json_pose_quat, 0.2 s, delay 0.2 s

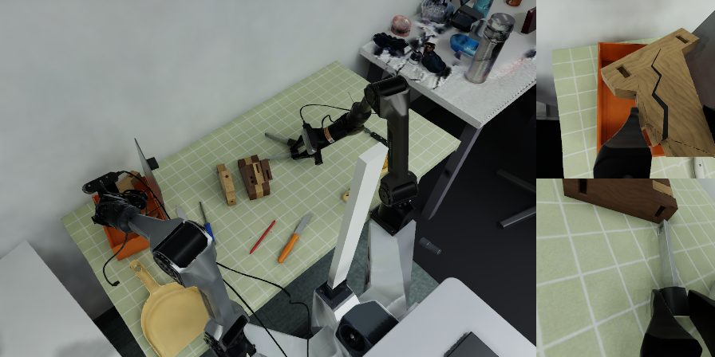R 365 -247 24, 50 57 -65, 87 -37 34, 28. L 437 316 157, 55 -25 -80, -23 -96 14, 64. Camera -321 443 1147, 47 -39 -79, -64 -77 0
{"right": {"position": [0.365, -0.247, 0.024], "rotation": [0.082, -0.720, -0.555, -0.408], "gripper": 0.028}, "left": {"position": [0.437, 0.316, 0.157], "rotation": [0.102, 0.943, -0.091, 0.303], "gripper": 0.064}}

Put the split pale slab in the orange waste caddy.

{"right": {"rotation": [0.081, -0.720, -0.555, -0.408], "gripper": 0.016}, "left": {"position": [0.435, 0.316, 0.136], "rotation": [0.100, 0.945, -0.091, 0.296], "gripper": 0.053}}
